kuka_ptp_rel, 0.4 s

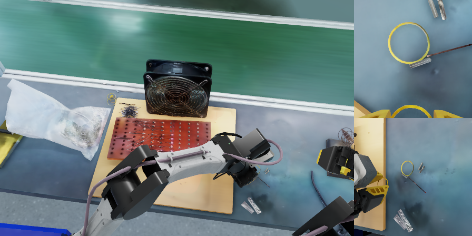R joints -49 99 96 -90 -40 -42, 279 -385 226, 47 46 -76, 0 -86 -52, 94. L joints -54 128 99 -37 0 -1, 317 -191 48, 26 -33 -91, -79 -61 0, 25. Camera -116 -44 968, 54 7 -84, 13 -99 0

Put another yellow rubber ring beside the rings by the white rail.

L: PTP_REL {A1 0.06, A2 -2.41, A3 0.73, A4 0.31, A5 0.07, A6 -0.21}
L: GRIP(17.8)
